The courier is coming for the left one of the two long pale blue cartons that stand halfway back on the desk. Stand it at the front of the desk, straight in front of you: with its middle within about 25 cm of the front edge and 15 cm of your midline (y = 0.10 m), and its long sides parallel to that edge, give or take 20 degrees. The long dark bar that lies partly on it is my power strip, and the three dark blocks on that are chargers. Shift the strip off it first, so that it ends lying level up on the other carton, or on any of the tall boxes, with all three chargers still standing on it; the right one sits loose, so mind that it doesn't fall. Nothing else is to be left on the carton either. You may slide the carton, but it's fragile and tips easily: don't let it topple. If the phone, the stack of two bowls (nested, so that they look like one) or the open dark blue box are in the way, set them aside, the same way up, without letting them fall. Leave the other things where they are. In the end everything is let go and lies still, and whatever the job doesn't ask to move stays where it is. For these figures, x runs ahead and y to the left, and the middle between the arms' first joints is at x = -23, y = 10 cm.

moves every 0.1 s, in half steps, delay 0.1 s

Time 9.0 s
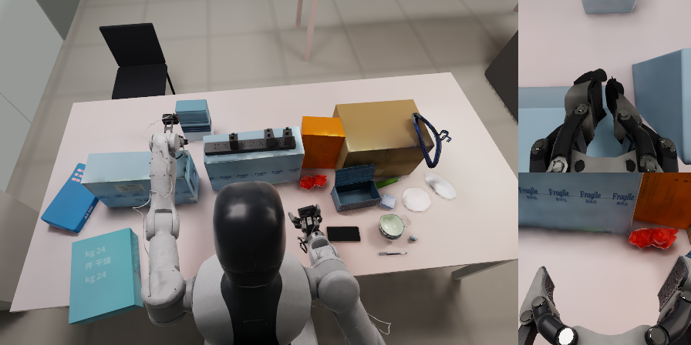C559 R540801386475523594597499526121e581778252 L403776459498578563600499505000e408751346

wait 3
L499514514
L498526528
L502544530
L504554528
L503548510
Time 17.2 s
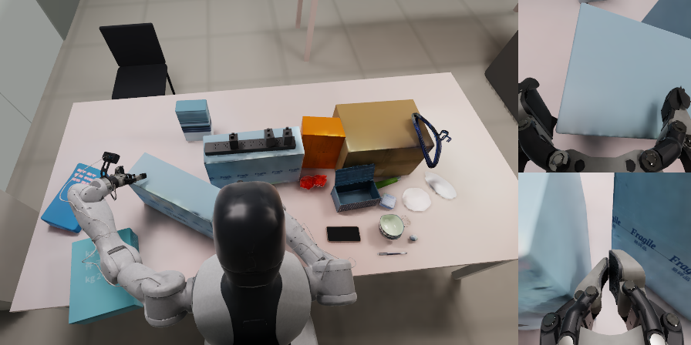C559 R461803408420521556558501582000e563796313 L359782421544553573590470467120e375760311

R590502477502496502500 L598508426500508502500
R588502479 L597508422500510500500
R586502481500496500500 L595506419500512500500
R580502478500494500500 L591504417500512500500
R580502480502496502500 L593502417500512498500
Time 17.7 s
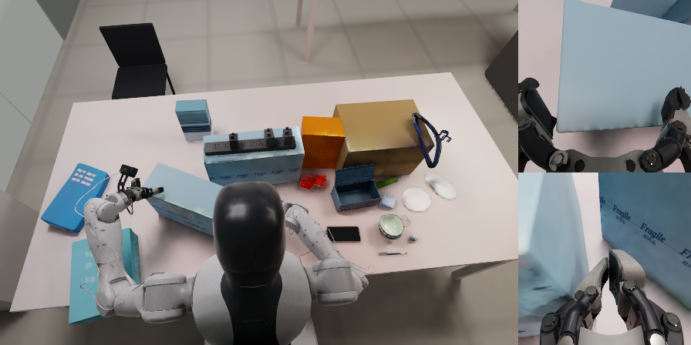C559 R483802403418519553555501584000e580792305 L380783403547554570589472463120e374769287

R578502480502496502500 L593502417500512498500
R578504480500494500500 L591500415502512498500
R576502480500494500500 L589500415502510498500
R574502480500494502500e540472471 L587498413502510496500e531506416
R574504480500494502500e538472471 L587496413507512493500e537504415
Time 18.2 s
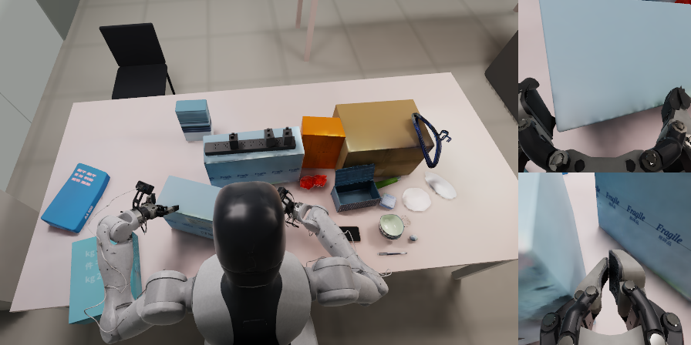C559 R502802398415517549550500586000e594785299 L400783383552553567586472457120e381774268

R572504482500494502500 L586492411511514489500
R572504482 L584490408513516485500
R568504481500494500500 L582488408515516483500
R564504481500492502500 L580488408515516483500
R564504483500494502500 L578488408513516483500
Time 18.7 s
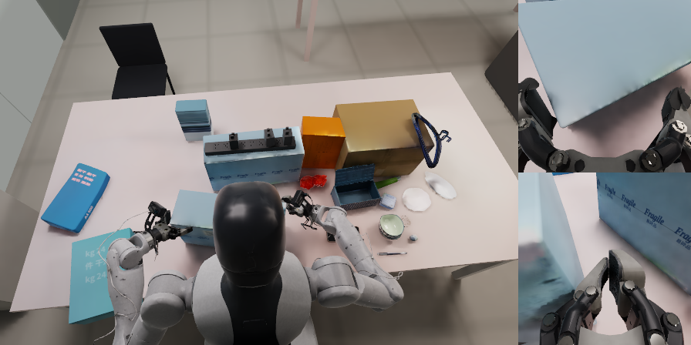C559 R519802394412515545545500589000e603777294 L419782362563541566577470444120e395775247

R562504483500494502500e540450499 L578488408513516483500
R553504484500494500500e540448507 L569488419511514485500
R543508483498494498500 L562488429509512485500
R531508486498494500500 L546488448509508489500
R523504490 L537488461507506491500
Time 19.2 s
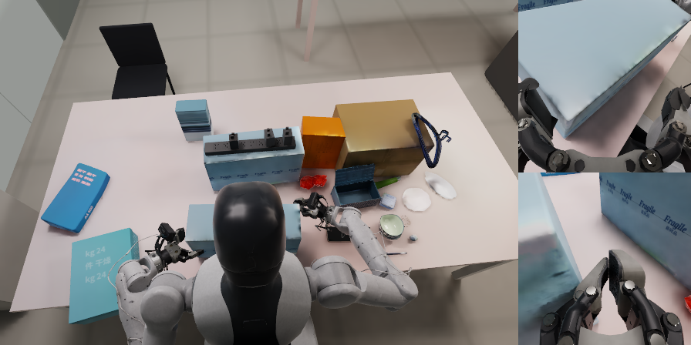C559 R532802391409513540541500591000e610768294 L433781342574528561567468433120e412770231

R514502501e519470518 L518488479504504494500e503480482
R509502509e518470526 L501488492e483484491
R504504506 L498492496
L500496498
hold
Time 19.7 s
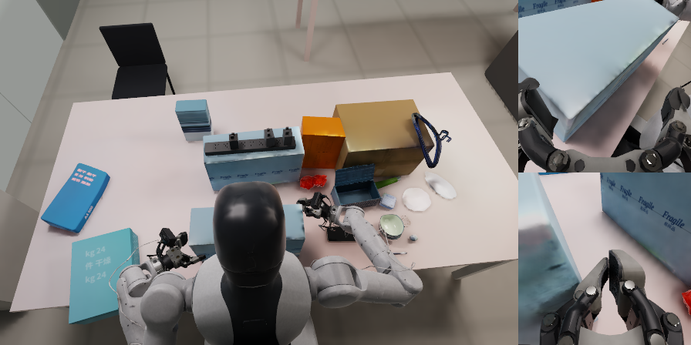C559 R535802391409513539540501592000e613763296 L436779339576524560565467431120e414766227

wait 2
R531494494502500500514 L484494495
R563490489500500500513 L467490491
R606492481498500498540 L453492488
R629490472498500498540e539392511 L449494484
R610496477498500498540e532394523 L461502483
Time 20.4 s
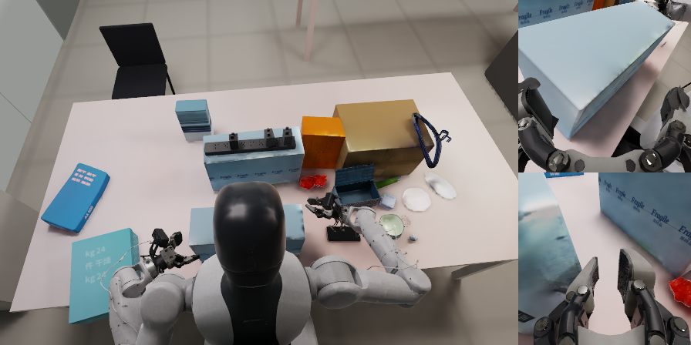C559 R549798389409511539540500592031e617755296 L430776338576521561565468431119e405757225

R578506478496498494540 L471506482494504502500e426392502
R537510485496500496540 L485508489
R513510493496500498540 L492508495
R500506496498500500538 L496504500
R500502498500500500525 L496502502
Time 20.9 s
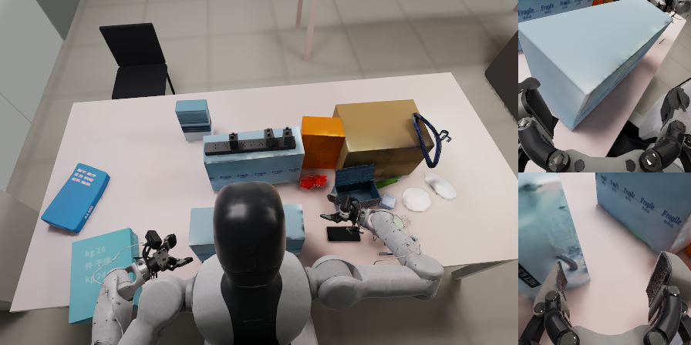C559 R563798386409513539540500592101e621740299 L425776335577523560564466431119e391739223

R500502498500500500511
hold
hold
hold
hold
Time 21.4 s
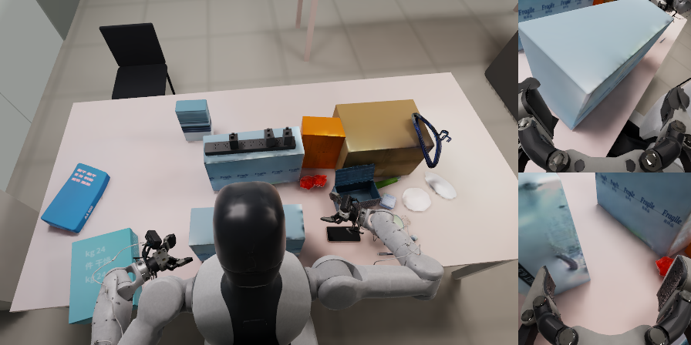C559 R563798386409513539540500592119e621740299 L425776336577523560564466431119e391739224

hold
hold
hold
hold
hold
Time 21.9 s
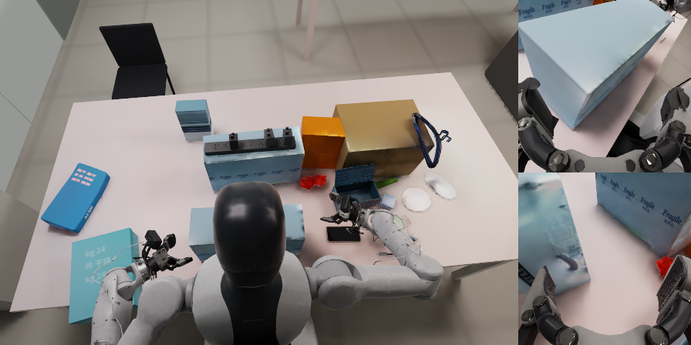C559 R563798386409513539540500592119e621740299 L425776336577523560564467431119e391739224

hold
hold
hold
hold
hold
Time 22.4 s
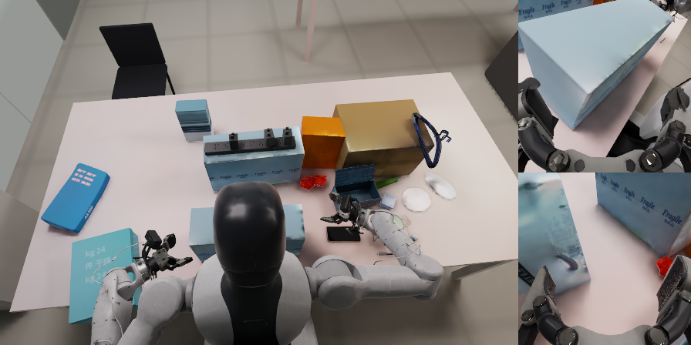C559 R563798386409513539540500592119e621740299 L425776336577523560564467431119e391739224

done
